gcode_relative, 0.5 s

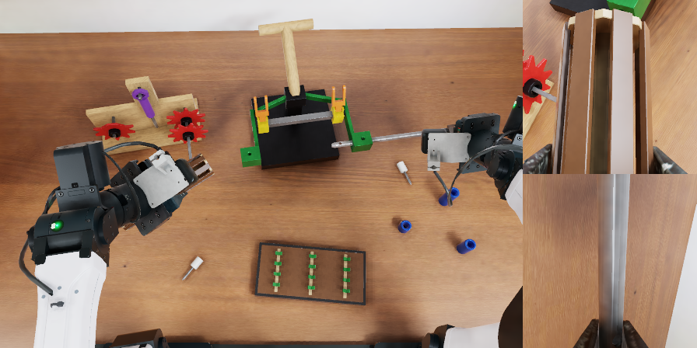R 415 -316 125, 69 15 -71, 70 8 71, 10. L 280 201 200, 53 -44 -72, -80 -55 -25, 43. Camera 25 41 881, 37 2 -93, 0 -100 -2

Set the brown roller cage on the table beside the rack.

T1 G91 G1 X-3.1 Y22.0 Z0.2 A0.0 B0.0 C0.0 S0.0
T2 G91 G1 X-5.7 Y58.4 Z-20.9 A-2.2 B3.9 C9.5 S32.1
